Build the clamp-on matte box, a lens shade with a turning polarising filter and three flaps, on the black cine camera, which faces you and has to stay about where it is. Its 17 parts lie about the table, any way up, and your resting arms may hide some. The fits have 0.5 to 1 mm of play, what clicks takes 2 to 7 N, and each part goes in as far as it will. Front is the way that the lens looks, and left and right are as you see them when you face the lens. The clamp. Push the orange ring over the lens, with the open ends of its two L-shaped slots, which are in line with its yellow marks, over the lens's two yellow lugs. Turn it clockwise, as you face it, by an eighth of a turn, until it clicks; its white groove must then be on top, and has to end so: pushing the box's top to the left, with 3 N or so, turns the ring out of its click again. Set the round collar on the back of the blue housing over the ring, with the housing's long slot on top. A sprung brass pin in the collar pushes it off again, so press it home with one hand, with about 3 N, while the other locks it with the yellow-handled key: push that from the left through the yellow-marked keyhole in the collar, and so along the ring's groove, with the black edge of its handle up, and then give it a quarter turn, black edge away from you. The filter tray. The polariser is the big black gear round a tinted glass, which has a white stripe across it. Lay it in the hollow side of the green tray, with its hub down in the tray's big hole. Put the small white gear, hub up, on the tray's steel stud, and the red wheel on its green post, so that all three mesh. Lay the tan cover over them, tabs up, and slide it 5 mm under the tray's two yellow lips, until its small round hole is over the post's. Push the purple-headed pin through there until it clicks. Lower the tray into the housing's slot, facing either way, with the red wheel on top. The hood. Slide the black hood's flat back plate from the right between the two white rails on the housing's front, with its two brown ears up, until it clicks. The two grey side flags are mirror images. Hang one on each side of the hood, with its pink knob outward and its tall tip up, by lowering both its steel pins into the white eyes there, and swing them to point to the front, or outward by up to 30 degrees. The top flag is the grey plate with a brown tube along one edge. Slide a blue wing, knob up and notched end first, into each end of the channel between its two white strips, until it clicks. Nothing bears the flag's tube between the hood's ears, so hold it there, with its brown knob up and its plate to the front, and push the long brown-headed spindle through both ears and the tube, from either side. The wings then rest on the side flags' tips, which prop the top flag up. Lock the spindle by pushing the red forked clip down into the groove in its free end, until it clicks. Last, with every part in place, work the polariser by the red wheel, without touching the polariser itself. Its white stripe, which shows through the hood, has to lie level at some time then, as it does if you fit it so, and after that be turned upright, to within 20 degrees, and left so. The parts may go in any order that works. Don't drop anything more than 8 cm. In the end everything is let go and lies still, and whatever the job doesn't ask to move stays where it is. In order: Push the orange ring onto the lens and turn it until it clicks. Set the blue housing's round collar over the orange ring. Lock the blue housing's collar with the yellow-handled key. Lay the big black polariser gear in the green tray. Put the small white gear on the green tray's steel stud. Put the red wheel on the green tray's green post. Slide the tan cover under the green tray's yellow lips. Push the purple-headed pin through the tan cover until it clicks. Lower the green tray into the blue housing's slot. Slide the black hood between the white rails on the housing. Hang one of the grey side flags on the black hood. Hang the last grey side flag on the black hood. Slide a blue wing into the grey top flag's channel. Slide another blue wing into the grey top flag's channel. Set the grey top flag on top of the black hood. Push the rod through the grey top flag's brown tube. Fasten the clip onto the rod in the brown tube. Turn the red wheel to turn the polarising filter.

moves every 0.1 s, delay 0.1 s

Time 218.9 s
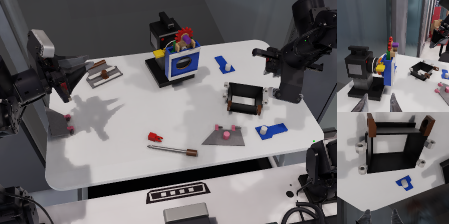C549 R563642405479588543404473507017 L455618390582501557557499418024

R508523498495505506500
R504519500496503505500
R500516501496502505500
R498514502497501504500
R498511501497501504500
